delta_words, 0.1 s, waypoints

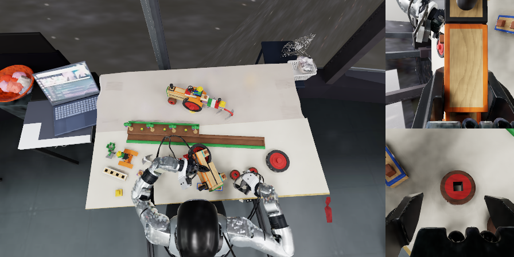R 212 980 129, -52 72 46, 66 -1 76, 73. L 38 862 143, 88 46 -12, -47 88 -7, 31. Camera 1031, -2 93 37, 100 2 0

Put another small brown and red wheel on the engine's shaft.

R right 9 down 3 near 1 tipnear 1 cw 1 tipright 1 open 1 L right 2 up 1 away 2 tipnear 1 ccw 1 tipright 1 close 14
